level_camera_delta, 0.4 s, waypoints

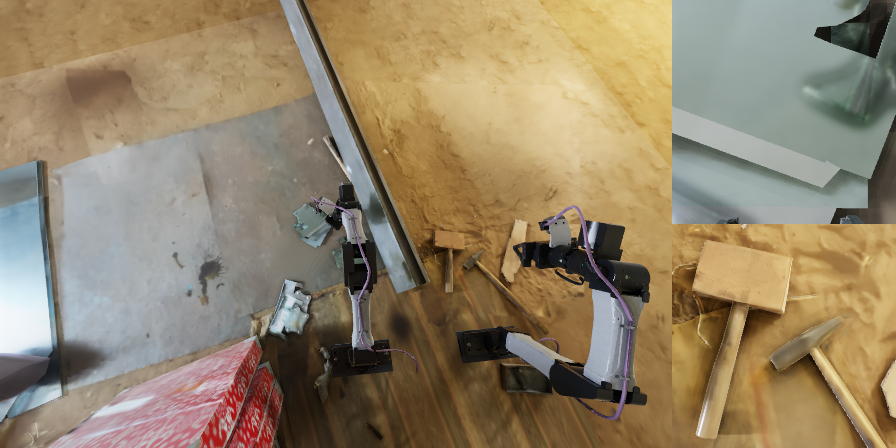R 563 786 179, -4 89 45, 100 0 10, 90. L -26 1129 383, -43 89 17, 47 6 88, 26. Camera 1204, 0 95 30, 100 0 0

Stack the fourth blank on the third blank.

R500500500 L485499539508540496499
